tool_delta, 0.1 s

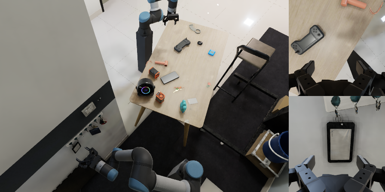R -462 1378 231, -85 2 52, 52 13 85, 85. L 236 1256 1395, 1 100 -3, -99 0 -10, 85. Camera 1562, 0 89 45, 100 1 0

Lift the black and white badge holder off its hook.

R498501501500500500500 L500500500
